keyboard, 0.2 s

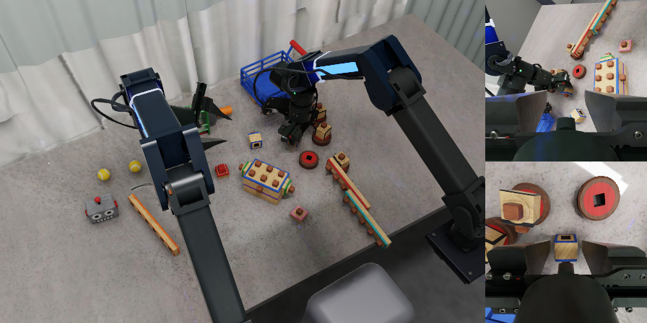R 142 1010 821, 0 100 0, -54 0 -84, 46. L -44 801 672, 82 53 24, -25 69 -68, 46. Camera 1037, 0 81 59, 100 1 0

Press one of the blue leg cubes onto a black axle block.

R> x44
